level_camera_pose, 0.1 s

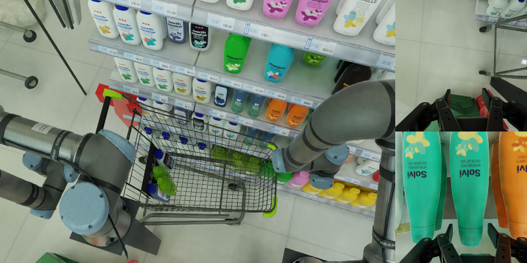R 495 1122 560, 29 15 94, -96 0 29, 67. L -596 1463 384, 0 100 4, 99 0 -14, 62. Camera 1022, 0 92 38, 100 0 0
R624781390529515594404500529067 L351866346500600504599500486062

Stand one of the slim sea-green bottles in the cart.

R624781391529515594404501529025
